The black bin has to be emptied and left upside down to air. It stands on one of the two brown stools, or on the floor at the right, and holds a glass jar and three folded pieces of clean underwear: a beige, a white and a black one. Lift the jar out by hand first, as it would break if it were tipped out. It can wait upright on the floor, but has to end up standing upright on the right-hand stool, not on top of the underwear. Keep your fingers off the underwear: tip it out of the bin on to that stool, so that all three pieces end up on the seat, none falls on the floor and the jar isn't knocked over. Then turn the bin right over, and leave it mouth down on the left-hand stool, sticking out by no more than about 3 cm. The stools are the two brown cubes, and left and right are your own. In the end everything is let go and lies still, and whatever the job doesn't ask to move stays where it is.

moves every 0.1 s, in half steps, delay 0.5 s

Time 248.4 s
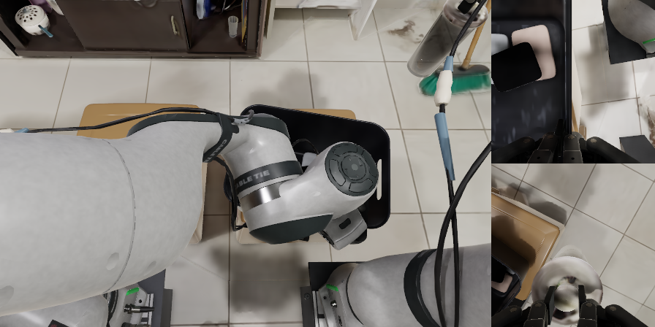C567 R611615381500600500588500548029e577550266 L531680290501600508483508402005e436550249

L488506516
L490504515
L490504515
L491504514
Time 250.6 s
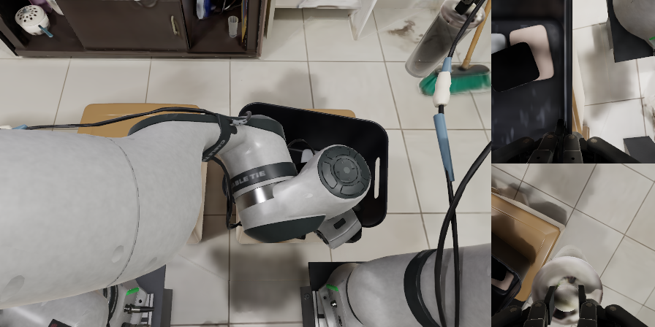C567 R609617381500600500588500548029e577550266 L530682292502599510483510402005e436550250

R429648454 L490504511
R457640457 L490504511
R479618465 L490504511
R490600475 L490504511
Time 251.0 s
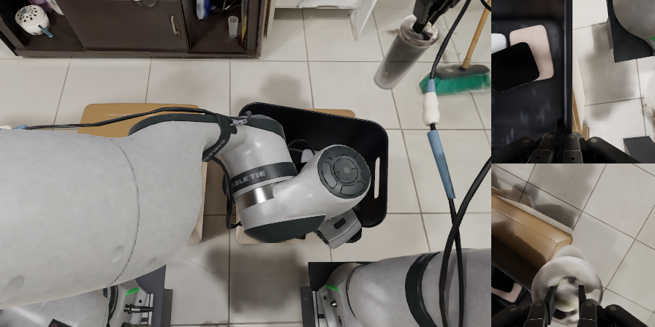C567 R592631381500600500587500549029e575550263 L530682292502599510483510402005e436550250

R494580484 L490504511
R495568493 L490504511
R497556496 L490504511
R497548501 L490504511
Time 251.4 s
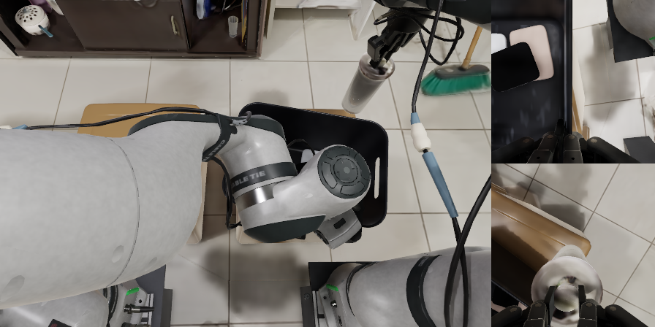C567 R580654376500600500587500549029e574550262 L530682292502599510483510402005e436550250

R497540501 L490504511
R497534501 L490504511
R497528501 L490504511
R496524500 L490504511
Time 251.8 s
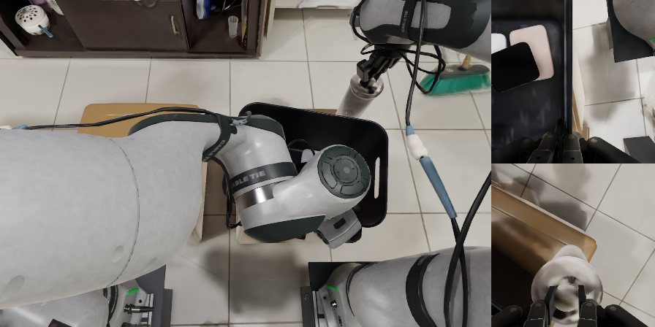C567 R579667373500600500587499549029e573550264 L530682292502599510483510402005e436550250

R496520500 L490504511
R496516500 L490504511
R496512500 L490504511
R496508500 L490504511
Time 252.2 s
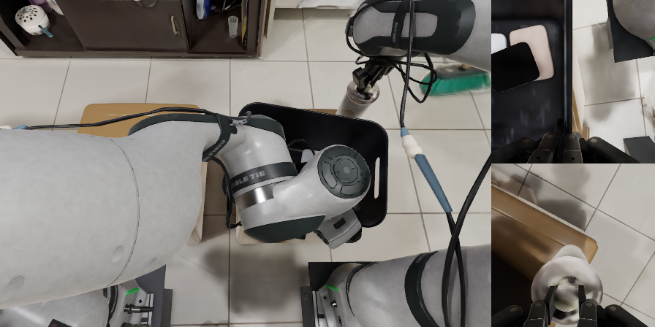C567 R579672373501600501587499549029e573550267 L530682292502599510483510402005e436550250

R495506502 L490504511
R496506500 L490504511
R496506500 L490504511
R496504500 L490504511
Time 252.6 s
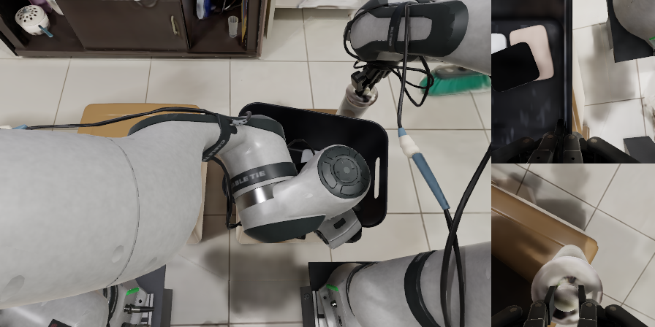C567 R579675373501600501587498549029e573551268 L530682292502599510483510402005e436550250

R497504501 L490504511
R500504500 L490504511
R501504498 L490504511
R501504498 L490504511
R501504498 L490504511
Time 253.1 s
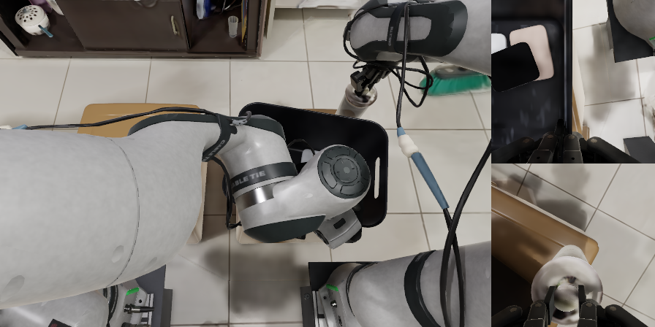C567 R579675373501600501587499549029e573551268 L530682292502599510483510402005e436550250

R501504498 L490504511
R501504498 L490504511
R501504498 L490504511
R501504498 L490504511
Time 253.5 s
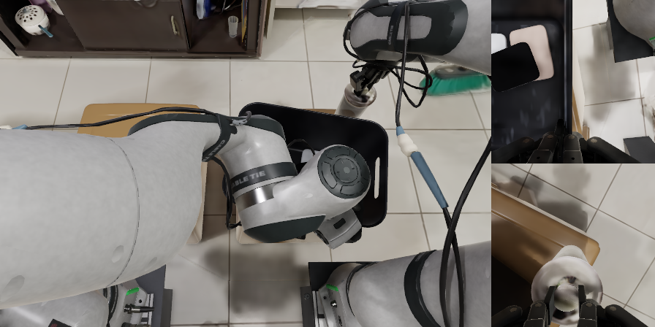C567 R578675373500600501588500548029e573551268 L530682292502599510483510402005e436550250

R501504498498500499523 L490504511503496499534
R501504498498500499523 L490504511503496499534
R501504498498500499523 L490504511503498499533
R503504499498500499516 L499496506503500499524
R504500500498500499507 L507488503505502498515
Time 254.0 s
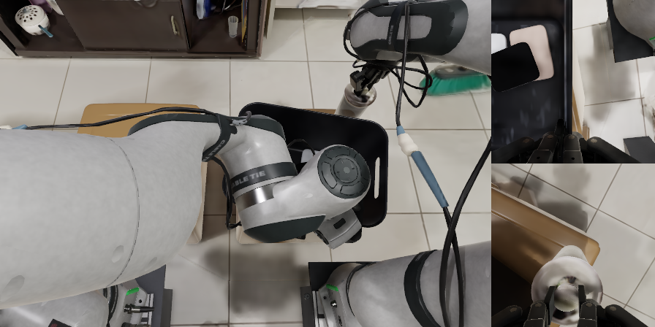C567 R578675373500600501588500548029e573551268 L530682292502599510483510402005e436550250

R504498500 L509486500505502498507
R504498500 L507486499
R504498500 L504488497
R503498499 L504488495
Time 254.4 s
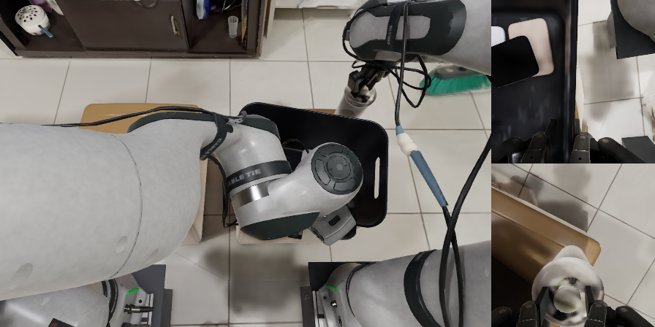C567 R578676373500600500588500548049e572551269 L528684293501600509485509402028e436550251

R503498499 L502492496
L500496496
hold
L496502498
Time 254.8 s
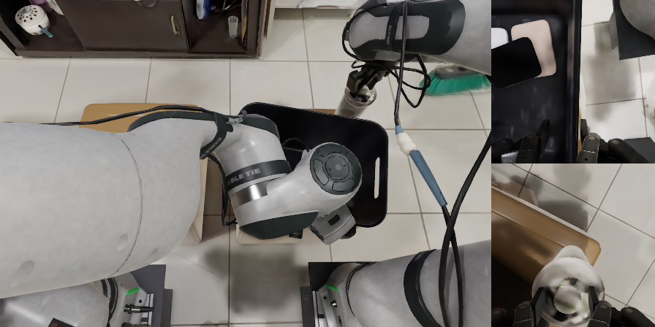C567 R578676373500600500588500548052e572551269 L528683294502599510484511402039e436550251

R503482499 L495482497
R503468499 L494462495
R503448499 L494436490
R500430500 L494414488
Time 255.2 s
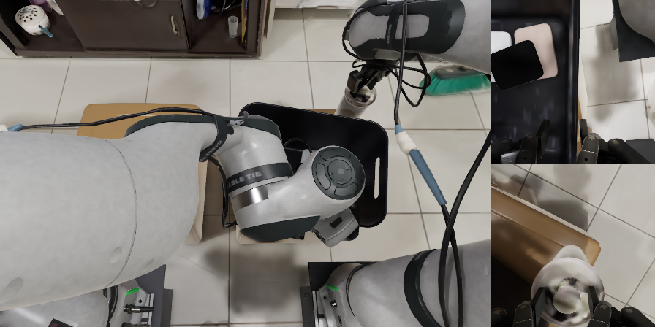C567 R578676374500600500588500548052e572551269 L529682293503599512484512402039e436550249

R499432497503500504500 L495420491494500499500
R499438493503502508500 L495434493487496494500
R501444480501504521500 L485446499476490486500
R499446470499508530500 L476452508464482478500
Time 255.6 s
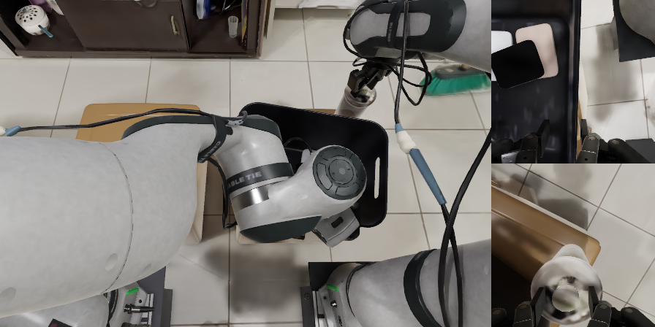C567 R578675374500600499588501548052e572551269 L529680293503599512485512402039e435550247

R506452443496512545500 L457460530452476470500
R510456420496514554500 L438470546448472466500
R512460401495514560500 L425478555445470462500
R511464390496516563500 L422482556444468460500
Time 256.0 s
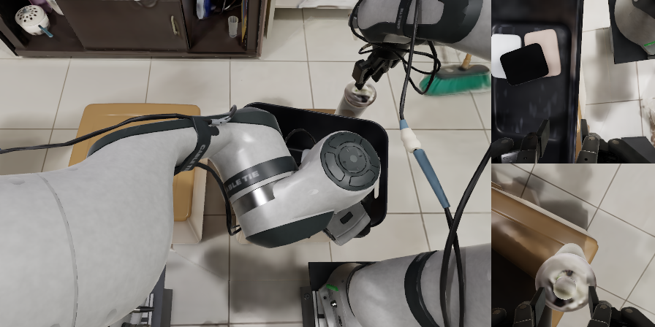C567 R579668374498600498588503547052e573550267 L529669292504599510488511401039e430550239

R507468385498516564500 L425482555442468459500
R502470385498518564500 L426482557443468457500
R503472379498518564500 L424480565443468457500
R504472373498518564500 L423482572444466455500
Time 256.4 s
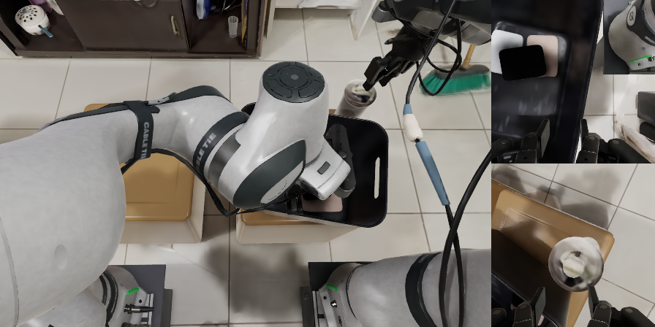C567 R581663367477597494589523540052e576550262 L524663298518598490502489401039e425549237

R506478376498520564500 L424490574444466455500
R506482383498520564500 L430496575442464454500
R505492398498520564500 L438504572442464454500
R508502410495520564500 L446510574442464454500
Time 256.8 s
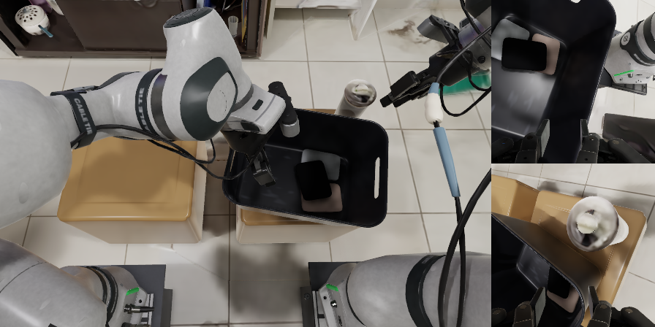C567 R586660351447585493580552530052e580549256 L511659307540586469515460409039e421549241

R512518426494520564487 L451520574445464453500
R516534434492518563487 L452528572445464453500
R516556443492518563489 L455544569445464453500
R519570451490516562500 L456556568445462453500
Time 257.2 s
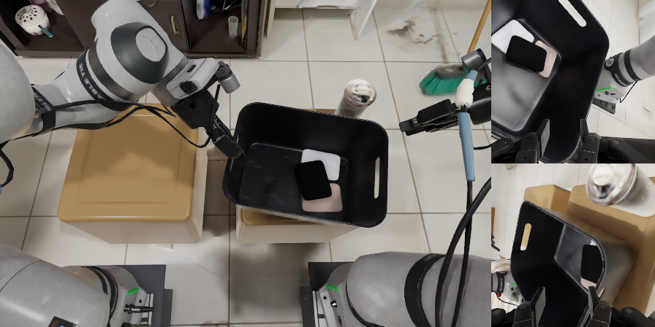C567 R589657332423564497562576520052e584550253 L498657316563565457520433428039e420549250

R514586467488516561500 L470572561445462453500
R508596479488516561500 L481582553445460453500
R498594495491512556500 L497586543450464456500
R492586503493510548500 L506586534457466461500
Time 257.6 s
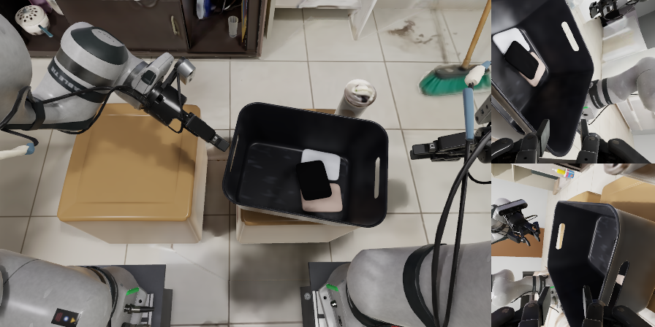C567 R591657318407535505536593512040e589552263 L489659323582537456516412455039e421551267

R494564508496506536500 L508570529468472469500
R497542510499504526500 L509554527478478476500
R504516511499502515500 L505530527488486483500
R506500510501502507500 L500512527497490488500
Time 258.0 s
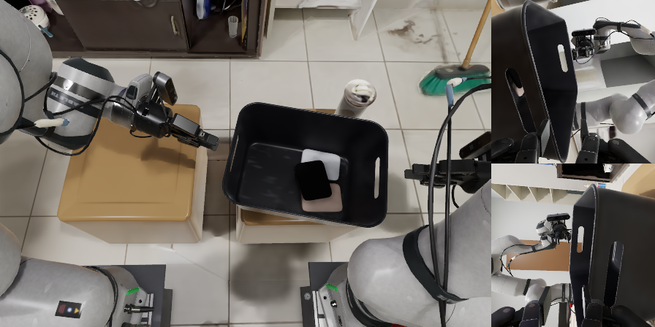C567 R592667312401507514507600505039e599565289 L485667328594508467503401484039e421560289

R506490510 L497502525502492492500
R505488509 L495500524503492493500
R503488508 L496500522503492495500
R501488507 L495500520503492495500
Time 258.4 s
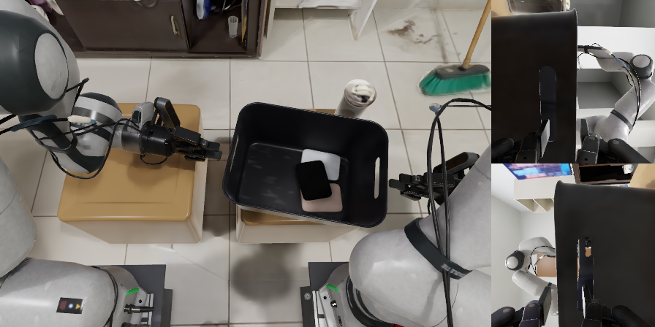C567 R590678311402488517489599502039e609583304 L486678329597491478491400503039e421572304

R499490506 L497502516503492495500
R497492505 L497504510502494496500
R498492504 L498504504
R496494503
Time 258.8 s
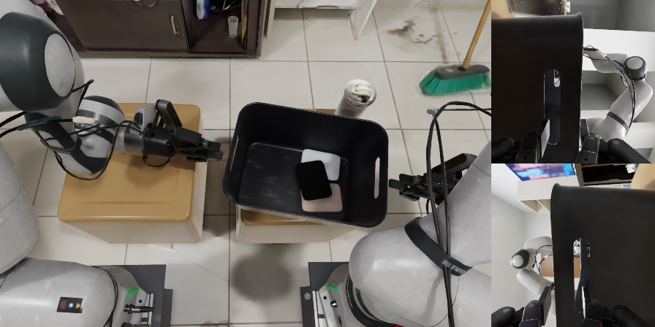C567 R591679312402486517487599502039e610586305 L486678330597488479489401504039e421574307

R497496501
R496498498
R496500498
R496500498
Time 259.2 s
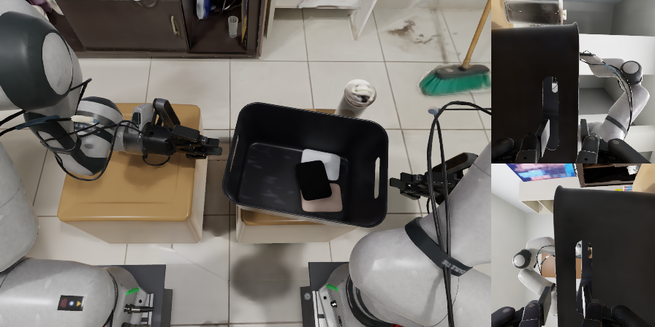C567 R591678312403486518486599503039e611585305 L486678332597486482487401503039e420575308

hold
hold
hold
R500504500
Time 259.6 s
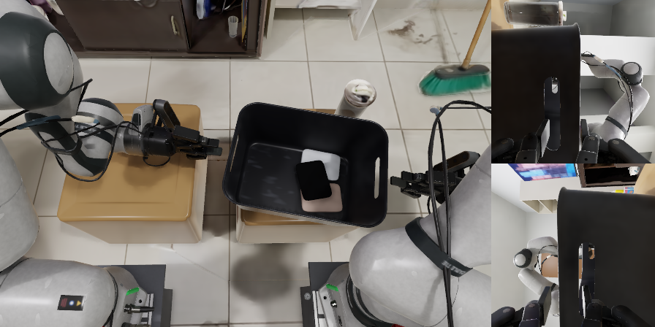C567 R591677313403486518486599504039e610585305 L486679332597486483486401503039e420576308

R500504500
R500504500
R494504504 L507498499
R488502507 L514496502
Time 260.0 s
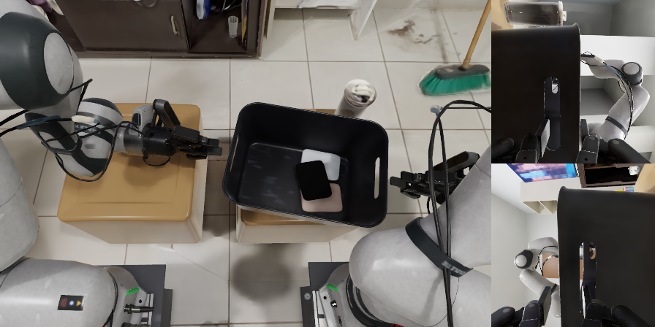C567 R591677313403486518486599503039e610584304 L486679332597486483486401503039e420576308

R470498512 L533492500
R452494517 L550490498
R436492518 L563490493
R428490516 L569492487
R437492512 L558496486499502506500
R449494509 L543500485498502508500
R469496505 L523504489497500510500
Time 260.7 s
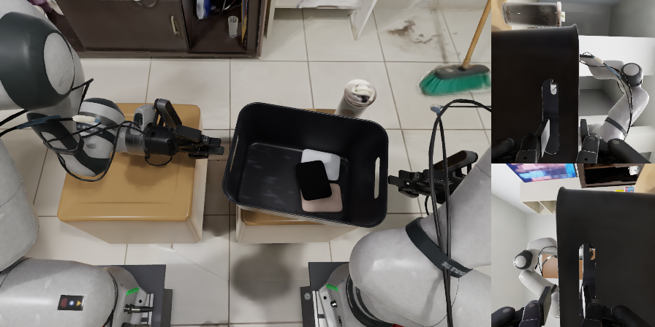C567 R589677314403485518486599502039e610583304 L488678333597485483485401502039e420576308

R484500501 L510506494497498510500
R493502501 L504508495497498510500
R497504501 L503508495497498510500
R497504501 L503508495497500510500
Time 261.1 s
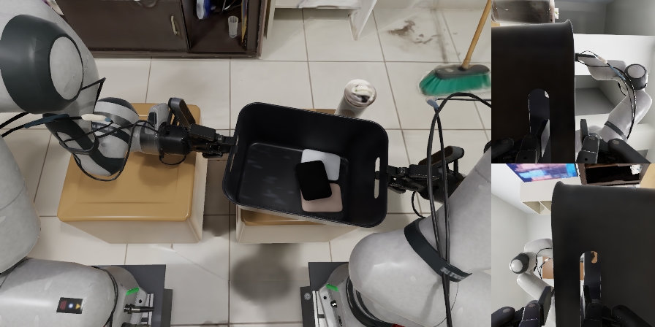C567 R581676316403485518485599503039e606580303 L497675332597482482482402502039e423575308

R497504501 L503508495497500510500
R497504501 L503506493498500508500
L504502495
L504502495
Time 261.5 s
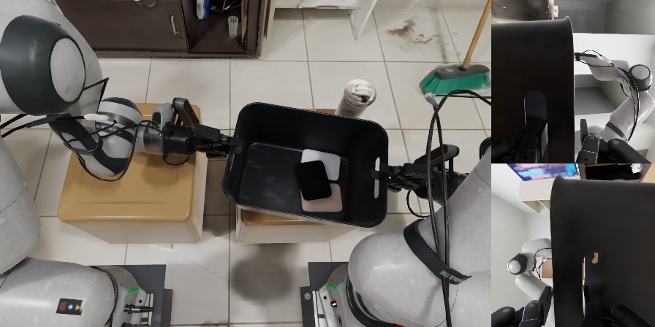C567 R578675316403485518486599503039e604578303 L498675332597482481482402502039e424575307

hold
hold
hold
hold
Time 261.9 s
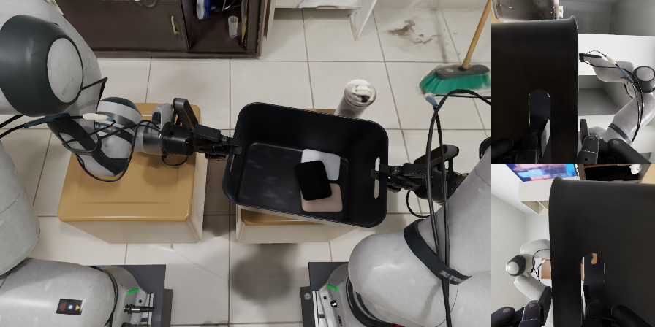C567 R578675316403486518486599502039e604578303 L498676331597485482486401503039e424574306

hold
hold
hold
hold
